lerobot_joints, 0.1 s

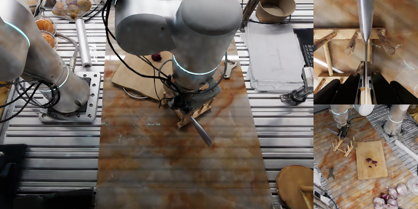R joints 4 -14 1 136 0 60 61, 443 -72 78, 0 0 -100, -84 -54 0, 3. Camera 360 -315 723, -1 36 -93, 100 1 -1
{"j1.pos": 3.7, "j2.pos": -13.9, "j3.pos": 0.8, "j4.pos": 135.9, "j5.pos": 0.1, "j6.pos": 59.9, "j7.pos": 61.3, "grip.pos": 4}

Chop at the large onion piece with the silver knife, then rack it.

{"j1.pos": 3.3, "j2.pos": -10.1, "j3.pos": 0.8, "j4.pos": 135.9, "j5.pos": 0.2, "j6.pos": 56.6, "j7.pos": 60.8, "grip.pos": 0}
